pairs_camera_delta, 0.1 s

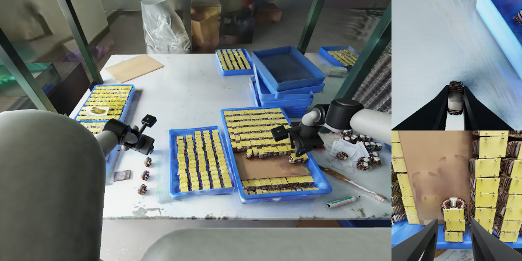R 352 69 677, 1 71 71, -5 -70 71, 35. L -188 68 792, 24 29 93, 89 33 -33, 16. Base. Camera 643, -1 -71 -71

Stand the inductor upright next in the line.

R: position x=-1 y=+1 z=+1 grip=+1 | L: position x=+1 y=+1 z=+0 rotation rx=+0.0 ry=+0.0 rz=+0.0 grip=-6
